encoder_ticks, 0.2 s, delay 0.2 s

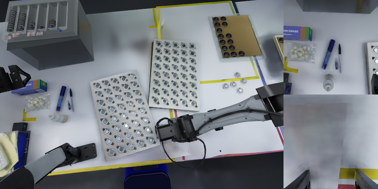R joints 90 79 33 -46 0 5, -2 -158 14, 0 -3 -100, 100 -9 0, 51. L joints 13 78 98 -83 6 11, 280 379 319, 47 -1 -88, -1 -100 1, 98. Camera 3 2 743, 28 -6 -96, -24 -97 -1
3074,2950,2428,1527,2047,2109,51,2191,2931,3163,1104,2122,2179,98

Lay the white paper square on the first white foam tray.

3075,2959,2414,1561,2050,2122,9,2191,2931,3163,1104,2122,2179,98
